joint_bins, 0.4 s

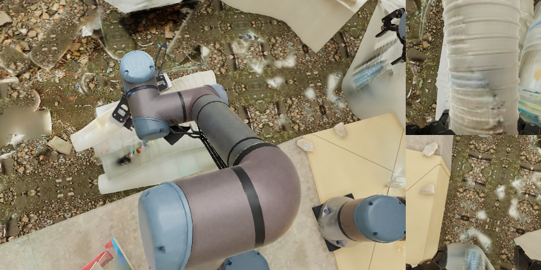R joints -107 -93 -106 -74 97 69, 429 -433 371, -1 11 -99, 100 8 0, 87. L joints 86 -70 119 -139 -90 -99, 506 290 180, -1 0 -100, -100 -10 1, 80. Camera 157 393 1251, 20 -24 -95, -33 -93 16

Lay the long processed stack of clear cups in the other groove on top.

128 128 128 128 128 128 255 124 129 129 126 126 136 115
